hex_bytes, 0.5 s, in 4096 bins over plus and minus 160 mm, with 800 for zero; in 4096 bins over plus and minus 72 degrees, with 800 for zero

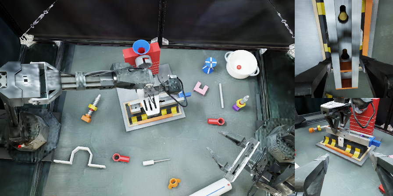R 216 781 149, -77 6 64, 64 -3 77, 60. L -10 859 302, 0 100 1, 25 1 -97, 40. Camera 943, 0 93 36, 100 0 0

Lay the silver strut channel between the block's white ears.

8008008008008008000007F8805860800800800FFF
